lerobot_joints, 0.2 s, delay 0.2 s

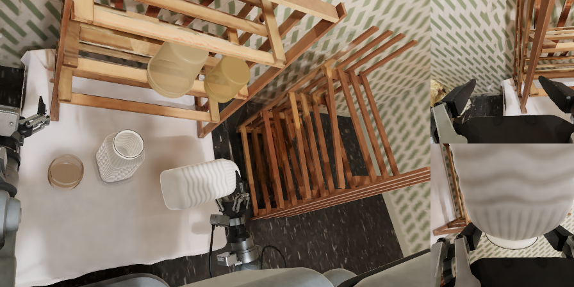R joints -107 45 13 100 -50 -12 60, 325 -294 280, 97 10 21, -20 -8 98, 87. L joints 78 -77 -30 -115 -11 22 3, 537 223 305, 95 -11 -29, -12 -99 -1, 100. Camera 138 192 1028, 30 -51 -81, -19 -86 47
{"right_j1.pos": -107.1, "right_j2.pos": 45.2, "right_j3.pos": 13.2, "right_j4.pos": 100.4, "right_j5.pos": -50.2, "right_j6.pos": -12.0, "right_j7.pos": 60.2, "right_grip.pos": 86, "left_j1.pos": 78.0, "left_j2.pos": -77.3, "left_j3.pos": -30.2, "left_j4.pos": -114.7, "left_j5.pos": -11.5, "left_j6.pos": 21.7, "left_j7.pos": 3.1, "left_grip.pos": 100}

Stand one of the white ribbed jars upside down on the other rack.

{"right_j1.pos": -109.5, "right_j2.pos": 51.7, "right_j3.pos": 21.8, "right_j4.pos": 102.9, "right_j5.pos": -27.3, "right_j6.pos": -2.0, "right_j7.pos": 61.9, "right_grip.pos": 45, "left_j1.pos": 78.0, "left_j2.pos": -77.3, "left_j3.pos": -30.2, "left_j4.pos": -114.7, "left_j5.pos": -11.5, "left_j6.pos": 21.7, "left_j7.pos": 3.1, "left_grip.pos": 100}
